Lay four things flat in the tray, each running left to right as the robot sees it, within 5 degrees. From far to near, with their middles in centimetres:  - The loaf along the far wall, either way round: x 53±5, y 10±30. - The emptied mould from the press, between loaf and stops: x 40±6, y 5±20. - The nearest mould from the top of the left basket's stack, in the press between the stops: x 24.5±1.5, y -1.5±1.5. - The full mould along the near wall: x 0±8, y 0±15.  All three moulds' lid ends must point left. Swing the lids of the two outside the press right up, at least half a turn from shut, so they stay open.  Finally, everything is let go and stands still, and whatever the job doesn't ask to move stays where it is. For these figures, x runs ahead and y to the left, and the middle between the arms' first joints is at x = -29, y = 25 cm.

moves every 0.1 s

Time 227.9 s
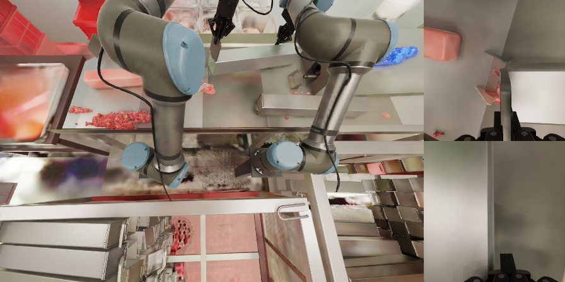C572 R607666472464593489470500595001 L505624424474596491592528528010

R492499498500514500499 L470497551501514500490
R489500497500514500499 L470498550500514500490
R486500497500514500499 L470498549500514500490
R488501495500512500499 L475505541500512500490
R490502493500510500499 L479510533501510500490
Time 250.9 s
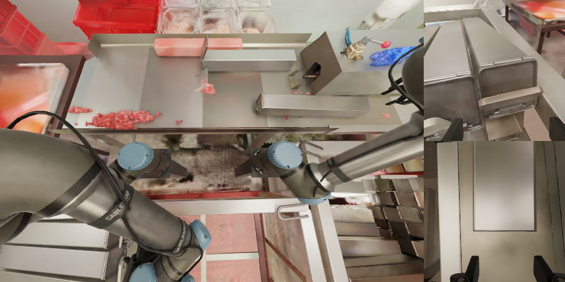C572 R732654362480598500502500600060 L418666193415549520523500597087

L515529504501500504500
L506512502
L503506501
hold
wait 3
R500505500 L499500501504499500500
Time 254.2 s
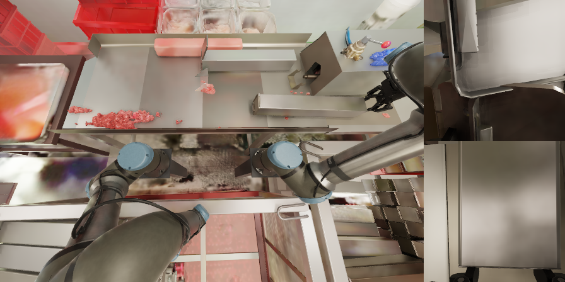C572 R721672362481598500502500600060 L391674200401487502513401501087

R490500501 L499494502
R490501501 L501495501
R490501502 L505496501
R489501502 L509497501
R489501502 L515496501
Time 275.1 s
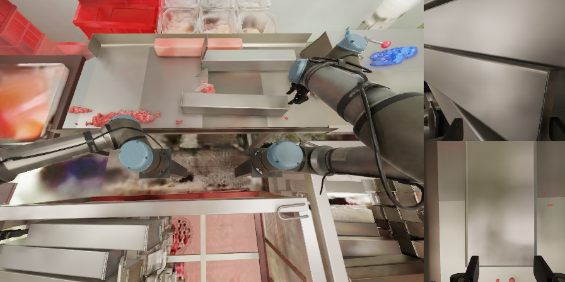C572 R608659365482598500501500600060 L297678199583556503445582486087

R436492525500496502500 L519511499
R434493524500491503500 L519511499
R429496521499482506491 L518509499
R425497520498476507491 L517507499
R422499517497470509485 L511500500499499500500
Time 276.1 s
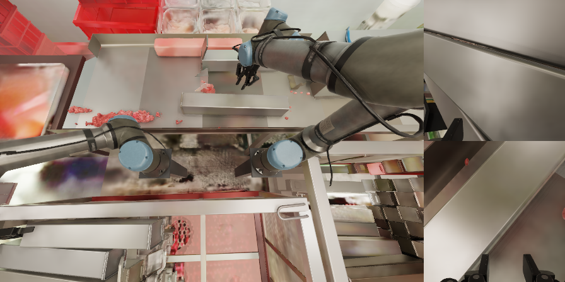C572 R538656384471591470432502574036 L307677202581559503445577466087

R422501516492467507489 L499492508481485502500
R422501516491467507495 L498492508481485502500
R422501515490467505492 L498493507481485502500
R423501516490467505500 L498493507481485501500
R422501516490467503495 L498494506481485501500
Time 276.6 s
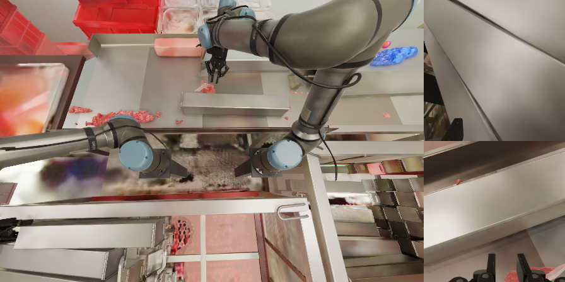C572 R502656391485582445404502530025 L306674205579562503455560434087

R423501516489467503500 L498494506481485500500
R426501515490468501500 L497495504481485500500
R429501515490469501500 L497495503481485500500
R447501512493477501500 L496495500481485500495
R463501509494484501500 L495495498481485500495
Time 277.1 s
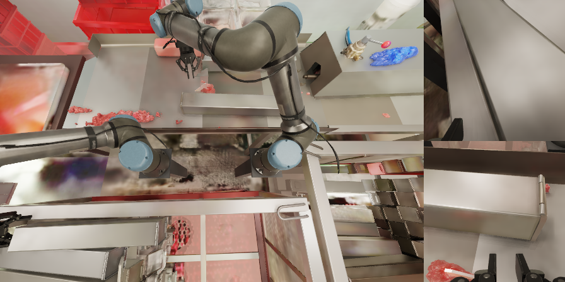C572 R472656397511573433401501485023 L304671206578563503474536410085

R486502503497493500500 L494496496481485499487
R494501501499497500500 L495497495481485499492
R501501500 L495496492482485499476
R501500501 L495495489483486499483
L495495491487489499470
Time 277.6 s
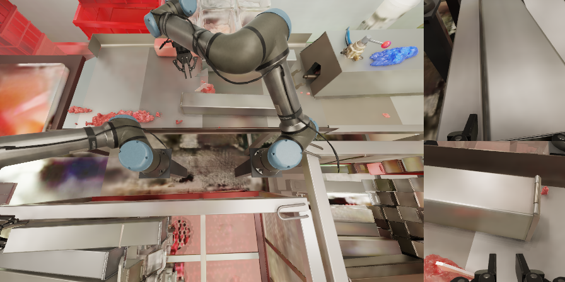C572 R469657398514572432402500481023 L302669203578563503496509400059

L497497495491493499483
L499499501496496500474
L499500503498498500486
L499500505499499501475
L499498505499499500484
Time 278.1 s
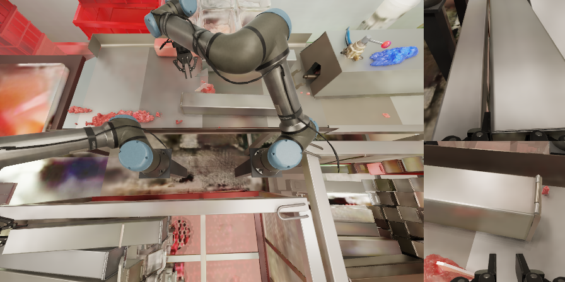C572 R469657398514572432402500481023 L301668204578563503502503400031

L499498506499499500476
L499498505499499500488
L499500504499500500485
L500500502499500501495
L500500501500500500493
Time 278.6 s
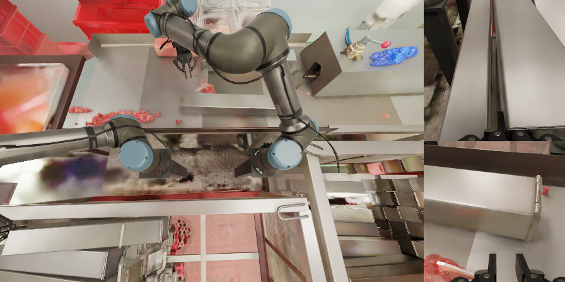C572 R469657398514572432402500481023 L300668206578563502502501400004

L500500500500500500495
L500500500500500500495
L500501500500500500495
hold
hold
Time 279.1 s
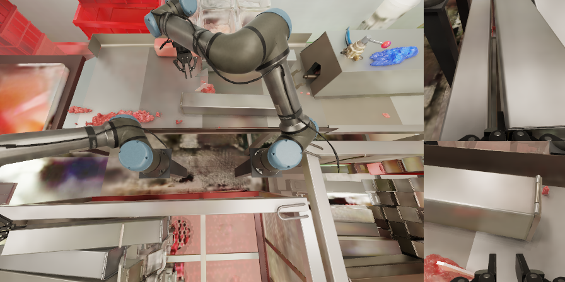C572 R469657398514572432402500481023 L301667206578563503502501400004

hold
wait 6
R500504497 L498498500500500501495
R500508495 L497495500500500502495
R501518488500502500500 L493487500500500504495
R500526482500504500500 L491480500499500506495
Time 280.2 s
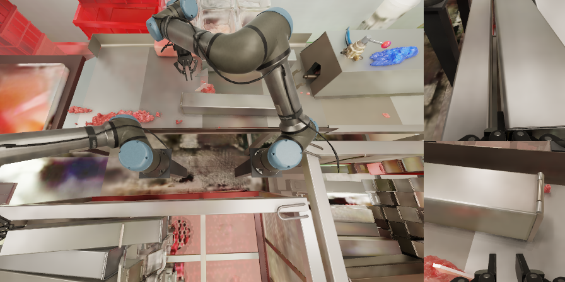C572 R470661395513572432402500482023 L299665206576565503502502400004

R502536475500506500500 L488470501499500509495
R501541473500505500500 L487465502499500511495
R501539474500504500500 L488455503499500513495
R500534477500503500500 L490450502499500515495
R498525482 L496444502499500516495
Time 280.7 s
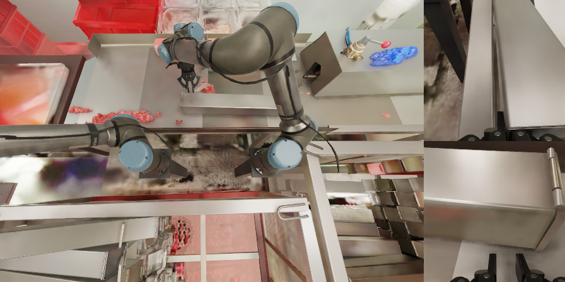C572 R471676385509572431401500488023 L295650207565576502502501400004

R497519485 L500444502499499516495
R494510490 L506443502499499516495
R493506492 L509444501499499516495
R491502494 L515446503500501516495
R491502494 L517448505500502515495
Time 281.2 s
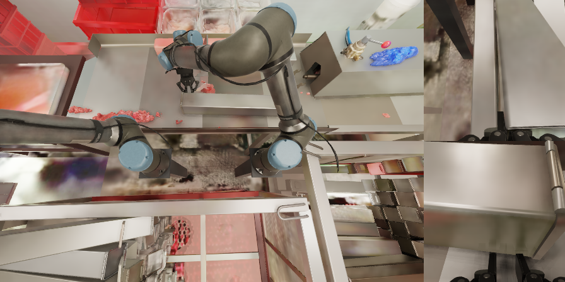C572 R468681381508572431401500489023 L297626208544590502503501400004

R491502494 L522449504500501515495
R491502495 L524449500500500515495
R490502495 L530451497500499515495
R490502494 L532452496500499515495
R488501495 L535455496500499515495
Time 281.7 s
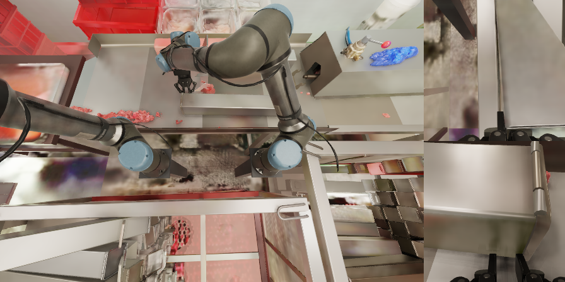C572 R464681379508573432401500489023 L311603208521598503502502400004

R486500496 L536457496500499516495
R484499496499502500500 L540460496500499515495
R485498496499503500500 L542461495500499515495
R483495496499506500500 L544464495500499515495
R481493495499508500500 L546467496500499515495
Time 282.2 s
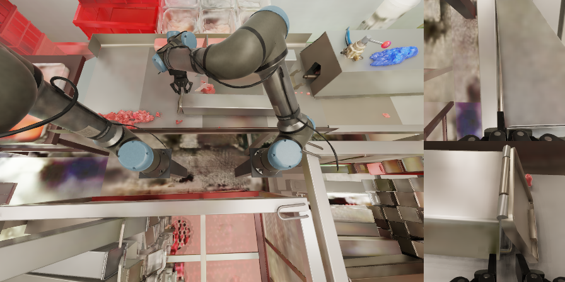C572 R458680378504572431400500494023 L329586206498600504503504400004

R479488493497513500500 L547471496500499515495
R478484491495516500500 L548473496500500514495
R481478491493515500500 L550476496500500514495
R484475492492512501500 L551478497500500514495
R489470493492506501500 L553481497500499514495
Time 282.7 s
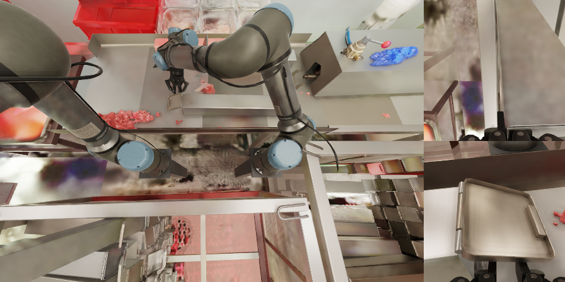C572 R450671374490566425401500514023 L352576205477597505503506400004

R491467495492502501500 L553483497500499514495
R494465497494497501500 L554486497500499514495
R495465497496495501500 L554487496500500513495
R501468497498492500500 L554490496500500512495
R505469497499491500500 L554491496500500511495
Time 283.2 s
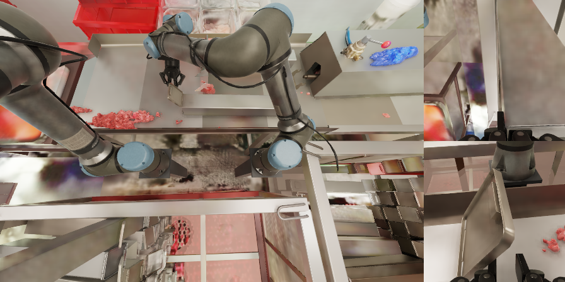C572 R448655373494560420400500508023 L377571203458590506502508400004

R512473498500492500500 L553488494500499509495
R517477498501494500500 L553484491501499507495
R518479502502497500500 L535467487501500504495
R517481506 L519454485502500501495
R510478515 L501443485
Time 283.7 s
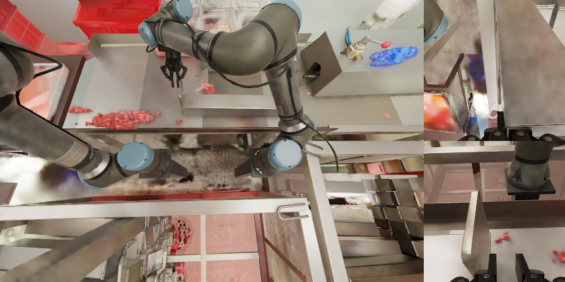C572 R455646373499561421400500501023 L393561199451587508501510401004

R505473520 L498444486
R501470525 L495445489501500500495
R501474523 L495447489
R500481518 L495452492
R500488512 L496457493
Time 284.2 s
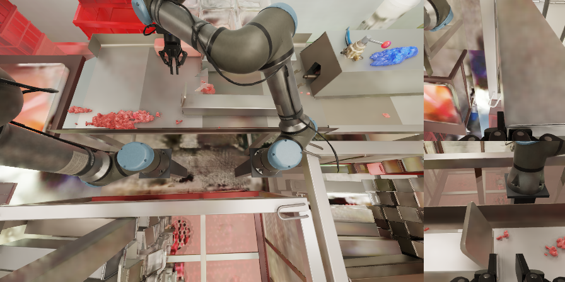C572 R456633383499562421400499501023 L392535193451587510502512401004

R500496505 L496463495
R500499502 L496468495501500501495
L495475499
L494480502
L495487504
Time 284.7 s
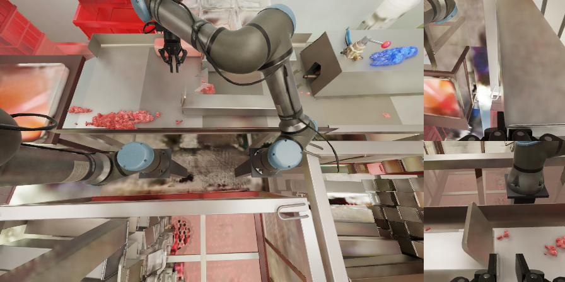C572 R456632384499561421400500501023 L391524192451586511502514401004

L496491503
L498495502
L498497501
L499499501
L499499501
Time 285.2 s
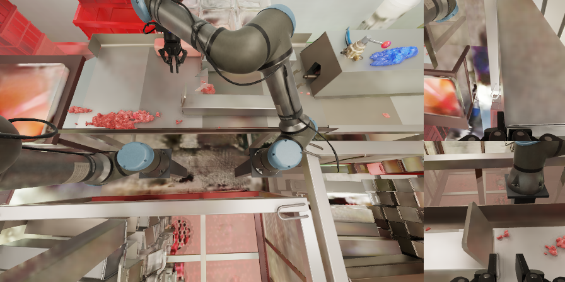C572 R456633384499561421400500501023 L390522192451586511502514401004

hold
L499498501
hold
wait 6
R507500499501502499500 L497499501
R513500499502503499500 L496498502
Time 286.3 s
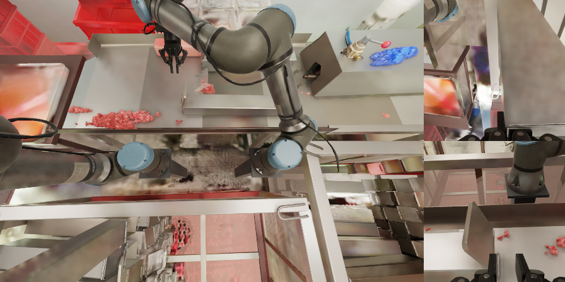C572 R457633384498562421400500502023 L390522193451586511502514401004

R533500497504508499500 L492498505
R547500497505511499500 L489497508
R566501495507516499500 L483497512
R572501495507517499500 L480497513
R579501494508518498500 L475496517
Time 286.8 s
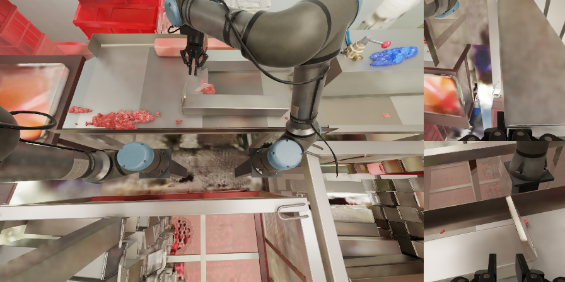C572 R482634382484568429403501523023 L384521196451586511502514401004

R578501494508518498500 L472496519
R579501494508518497500 L468494523
R579501493507519498500 L465494525
R579502494507518497500 L461493530
R579502494507518497500 L458493533
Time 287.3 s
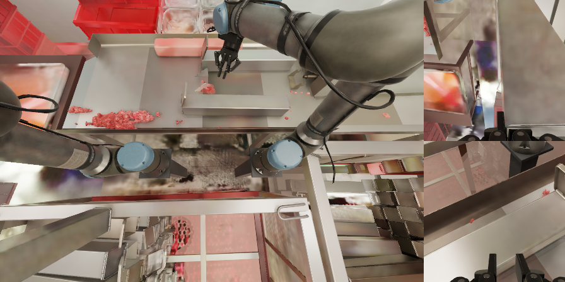C572 R517635379469577444413501550023 L369519207451586511502514401004

R579502494507518495505 L456492539499502500495
R579502493507519495505 L455491542
R579502493506519495505 L456491547499504500495
R579502494506518495500 L458490549500503501495
R579502494506518494500 L462490552500505501495
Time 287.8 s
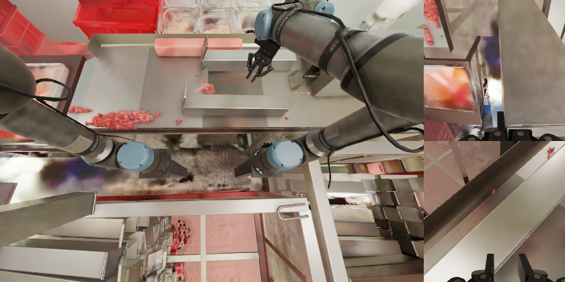C572 R553636377461584462431501573028 L350516226452587513497514401004

R579503494506518494500 L464490553500505501495
R580503493505519494500 L468491556499507500495
R580503493504519494500 L470491558499507500495
R580502493504519493500 L476491561499509500495
R580502493504518493500 L479492562500509501495
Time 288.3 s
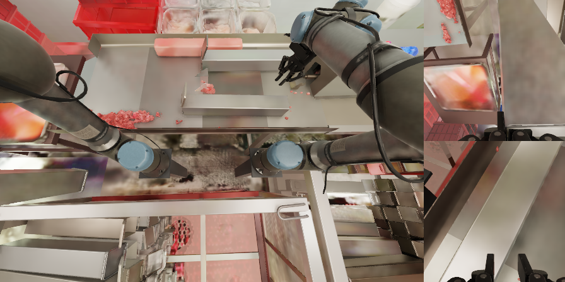C572 R589637374461590480456501590028 L336512252454587519486514402004

R580502493504518493500 L485492563500511501495
R580503493503518493500 L487491564499512501495
R580503493502518492500 L493491565499514501495
R580503494502518492500 L496492565499514501495
R577502494502518492500 L501493565500515501495
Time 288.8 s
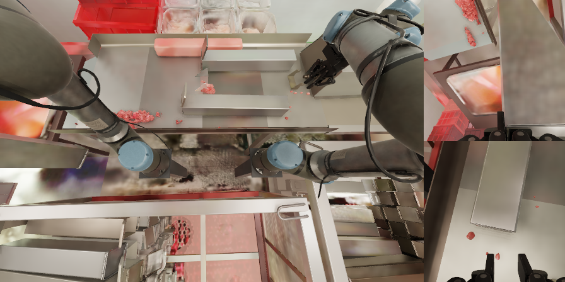C572 R625639371468595493483501598028 L331510280458587528466514407004

R574502494503517493500 L504493566500516501495
R555501495502513495500 L509494565499517501495
R539501496501509496500 L511496564500518501495
R517500499500504498500 L515496563499519501495
R508500499 L518496562500521501495
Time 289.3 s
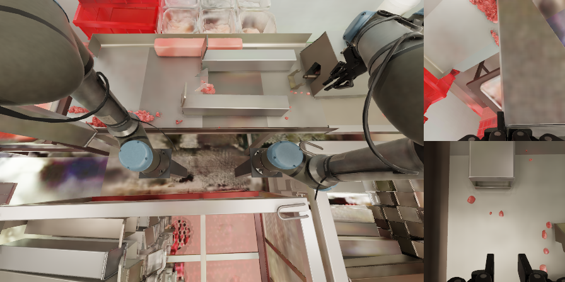C572 R644639370474597500499500600028 L336508309468587538442514420004

L522497562500522501495
L524497561500522501495
L527499561500523501495
L528500559500525501495
L530505557501527501495
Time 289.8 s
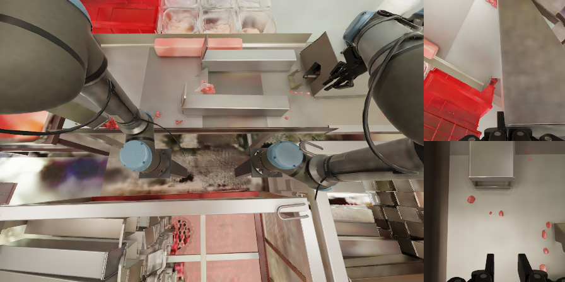C572 R644639370474597500499500600028 L347509336484587547417513446004

L531506557501528501495
L532509557501528501495
L531510556500528501495
L530511556501527501495
L529512556501525501495
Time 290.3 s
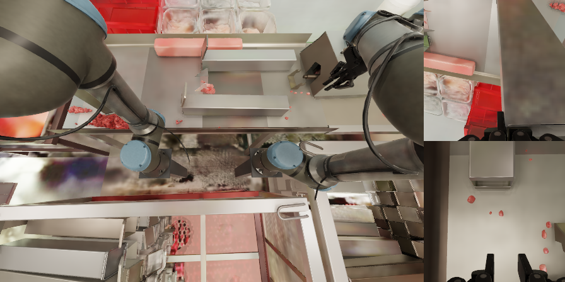C572 R644639369474597500499500600028 L360514362505586550402513487004

L528513556501524501495
L527515555500523501495
L526517554500522500495
L525518554501521500495
L523518551501520500495
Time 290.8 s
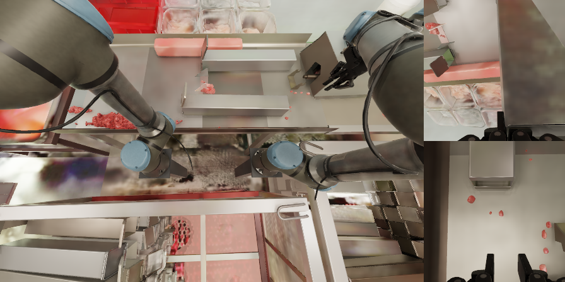C572 R644639369474597500499500600028 L372522386522586545403514521004

L521518549501519501495
L518517543501516501495
L517516540501514501495
L514514535501512500495
L514513532501511500495
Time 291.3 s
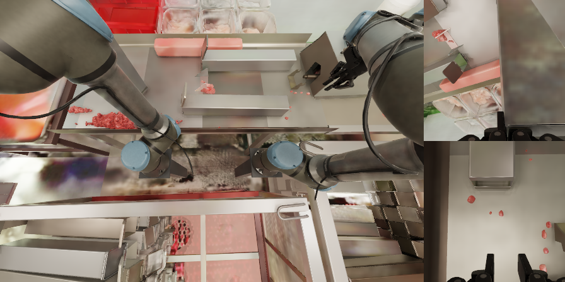C572 R644639369474597500499500600028 L379531405533586539411514544004

L511510527501509501495
L510509524501507501495
L508506519501505501495
L506505514501504500495
L505502509501503500495
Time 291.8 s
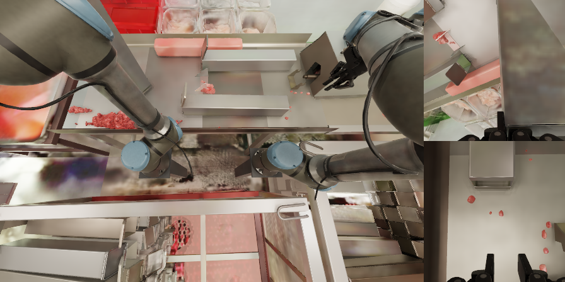C572 R644639369474597500499500600028 L382536414536586535416514552004

L503500507
L503498503
L502497501
L501497500
L502497500
L502496500
L502496500
L502496499
L502496499
L502496499
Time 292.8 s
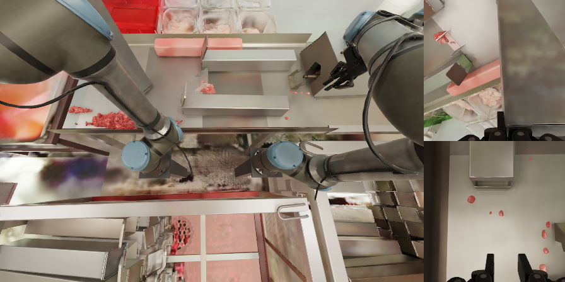C572 R644639369474597500499500600028 L383537415537586535416514553004

L502496500
L502496500
L501496500
L501496499
L501496499
L501497500
L501499500
L501501500
L502502499
L502501499
hold
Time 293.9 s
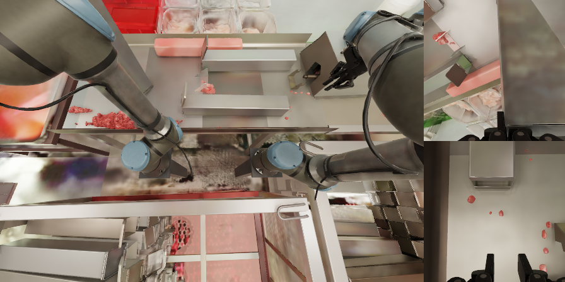C572 R644639369474597500499500600028 L383539415537586535416514553004

L501499500
L501498499
L501498499
L501498499
L501498499
L501498499
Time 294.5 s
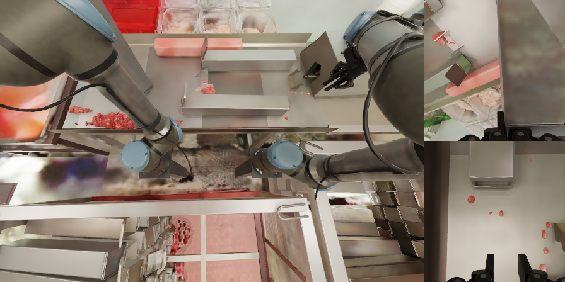C572 R644639369474597500499500600028 L383539415537586535416514553004

L500498500
L500498500
L500498500
L500498500
L500498500
L500498500
L500498500
L500498500
L503498501501501501495
L506498501
L513498502501503503495
L518499503500504503495
L526499505500507505495
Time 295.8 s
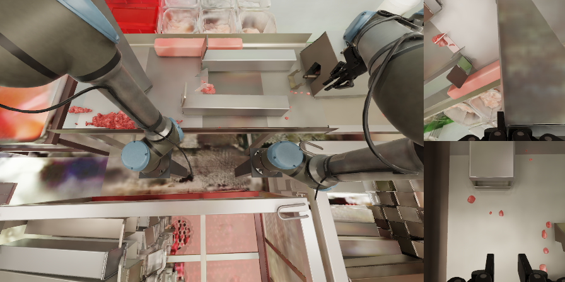C572 R644639369474597500499500600028 L388539416535587534418511556004

L531499506499509505495
L539500507499512507495
L544500507498514508495
L551503506498518510495
L555504505497521510495
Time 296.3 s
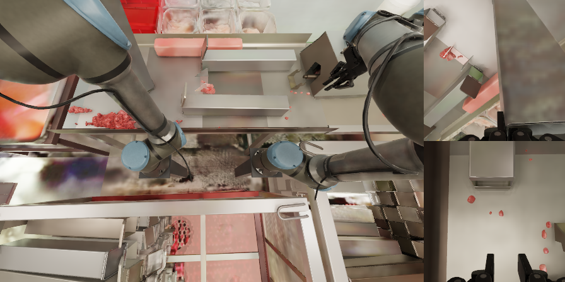C572 R644639369474597500499500600028 L407539419531592525431504572004

L557508502496524511495
L557509500495525511495
L556512494495525512495
L556514490496525511495
L554517484496523511495
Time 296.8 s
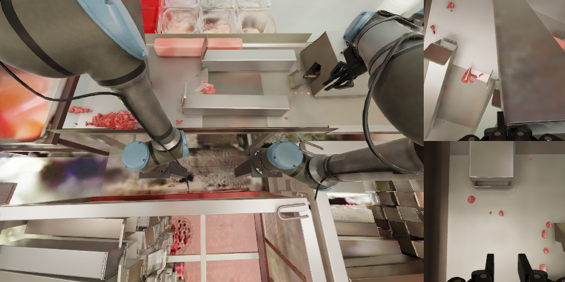C572 R644639369474597500499500600028 L432544417521597508463500593004

L553518481496521512495
L552521478497518512495
L551522477498516512495
L550525476498514512495
L549528477498512513495
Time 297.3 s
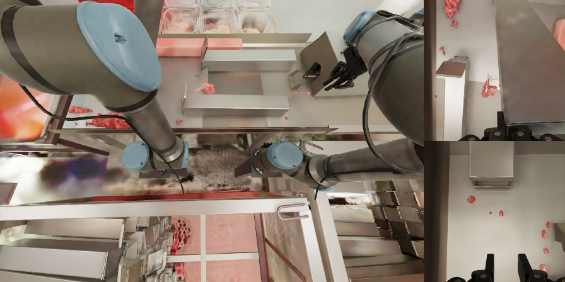C572 R644639369474597500499500600028 L456553407504600501489499599004

L548531477498510513495
L548532478499509512495
L547533480499507512495
L547535481500506513495
L546537484500504513495
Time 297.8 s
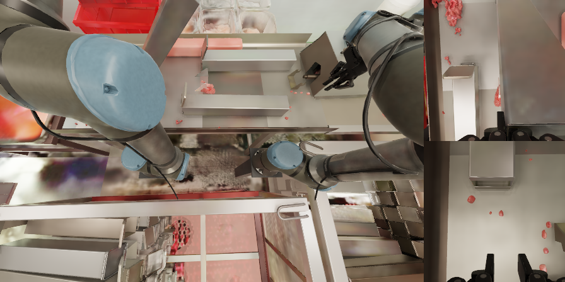C572 R644639369474597500499500600028 L476566399487599501501499600004

L546539486501504513495
L545540489501503512495
L544543490501502513495
L543544493500501513495
L542546495500501513495
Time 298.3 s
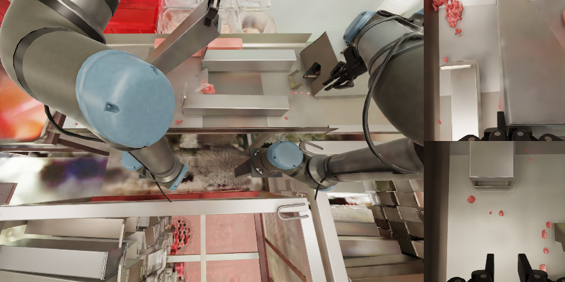C572 R644639369474597500499500600028 L499586393466594503505499600004

L540547499501500512495
L539548502501499512495
L538549506501498512495
L537550509501498512495
L534550512501498512495
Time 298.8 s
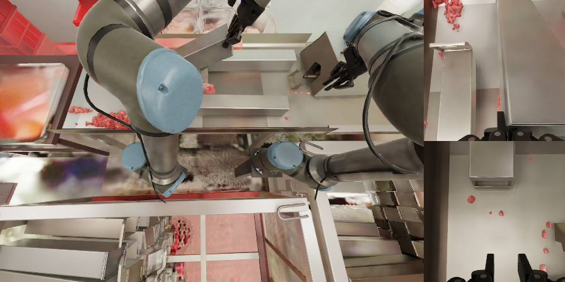C572 R644639369474597500499500600028 L516608395450586503503499600004

L533551514500497512495
L529549516500497512495
L527547516500497511495
L521540516500497510495
L518535516500497508495
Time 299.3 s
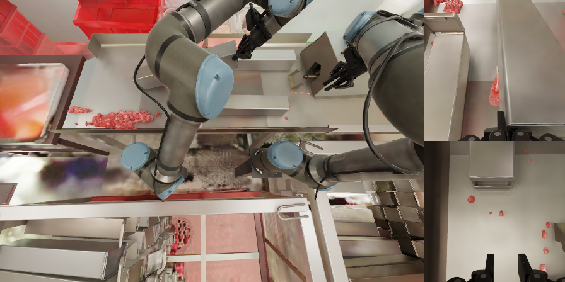C572 R644639369474597500499500600028 L528629402436577499498499600004

L513528513500498506495
L511523511500499505495
L507515507500499504495
L504510505501499503495
L501504502
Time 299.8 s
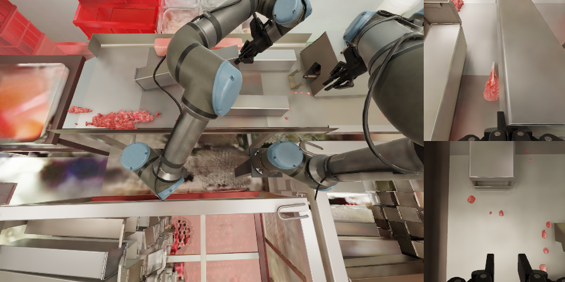C572 R644639369474597500499500600028 L532637405432573498496499600004

L501502501
hold
hold
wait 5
L500503500499500501495
L501507500
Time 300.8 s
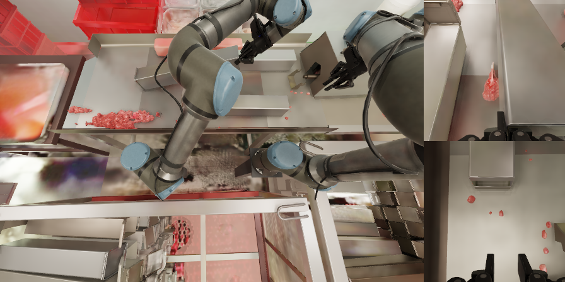C572 R644639369474597500499500600028 L533638406431572498496499600004

L503515500499501503495
L505522500499501505495
L506528500499501506495
L506529501499500506495
L506531500499500506495
